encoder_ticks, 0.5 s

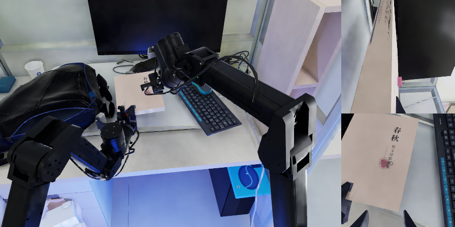R joints 32 113 111 -42 8 7, 490 -61 258, 67 24 -70, 33 -94 0, 35. L joints -32 130 62 72 -15 -89, 511 43 138, 96 -27 2, -2 1 100, 18. Camera -138 -10 735, 72 -9 -69, -12 -99 0
2407,3335,3307,1576,2137,2122,35,1687,3526,2751,2866,1873,1040,18

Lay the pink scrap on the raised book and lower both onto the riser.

2407,3335,3307,1576,2138,2122,35,1671,3536,2697,2891,1860,1013,0
